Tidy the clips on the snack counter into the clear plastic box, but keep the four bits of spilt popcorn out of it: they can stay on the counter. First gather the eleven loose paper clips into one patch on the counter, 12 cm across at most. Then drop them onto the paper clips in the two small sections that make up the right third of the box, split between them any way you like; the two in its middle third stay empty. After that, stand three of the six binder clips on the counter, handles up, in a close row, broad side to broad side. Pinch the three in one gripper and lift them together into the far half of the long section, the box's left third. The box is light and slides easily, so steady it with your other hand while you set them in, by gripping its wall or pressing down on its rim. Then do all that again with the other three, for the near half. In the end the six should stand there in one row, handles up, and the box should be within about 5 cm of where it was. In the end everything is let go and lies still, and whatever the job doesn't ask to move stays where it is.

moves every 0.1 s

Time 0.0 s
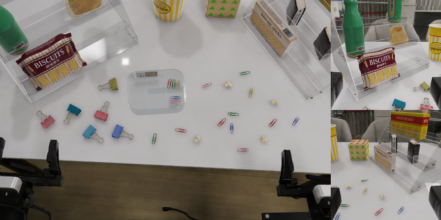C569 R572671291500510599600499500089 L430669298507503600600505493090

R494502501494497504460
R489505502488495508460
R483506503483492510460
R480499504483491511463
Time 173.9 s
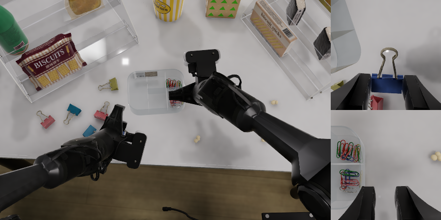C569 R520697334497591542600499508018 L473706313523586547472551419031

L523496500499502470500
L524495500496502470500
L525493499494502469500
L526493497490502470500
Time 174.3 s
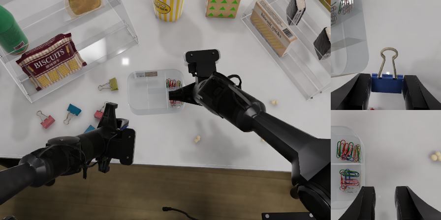C569 R520697334497591542600499508018 L475705314540579546484555418031

L525495495488502470500
L523496495485501471500
L522496494484501471500
L521495495483501471500
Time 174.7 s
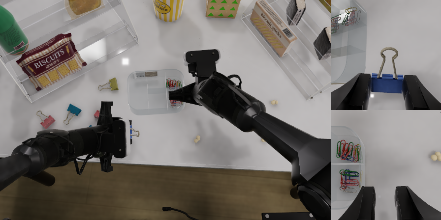C569 R520697334497591542600499508018 L478705313559573535499544410031

L521493497483501471500
L521490499483502472500
L521487500483502472500
L520486500482503471500
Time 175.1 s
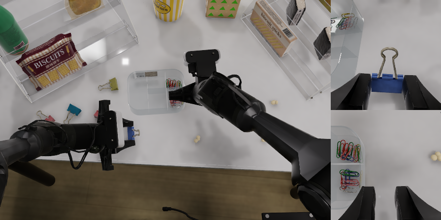C569 R520697334497591542600499508018 L479707312571567524505529404031

L519486500481503471500
L518485501481503471500
L518483501481504472500
L516482500487503477500
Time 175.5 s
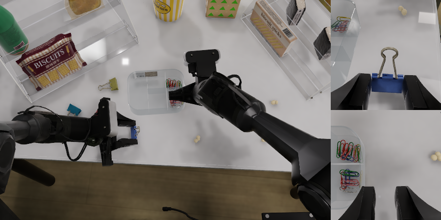C569 R520697334497591542600499508018 L481707313583555509507505400031

L514481499492502482500
L513481499496501485500
L513482500498501486500
L513482500498500487500
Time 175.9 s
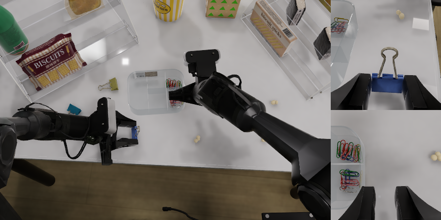C569 R520697334497591542600499508018 L482707312585553506506501400031

L513482500498500487500
L514488501499500488500
L514494501499500490500
L512499500500501492500
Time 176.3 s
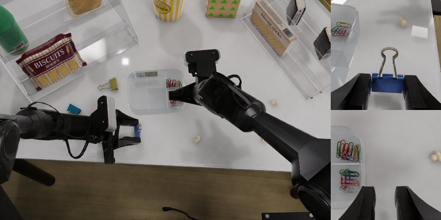C569 R520697334497591542600499508018 L483707313587548507509498400031

L512499499501502494500
L512496497501503494500
L512496497502503494500
L511497497501502494500
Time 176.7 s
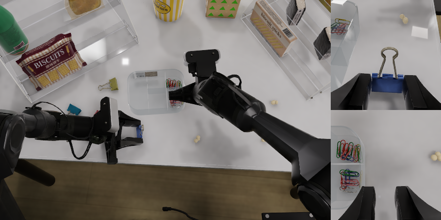C569 R520697334497591542600499508018 L484709314587548507509498400031

L511498497501502494500
L511496497501502494500
L510494496502503495500
L509492496501503495500
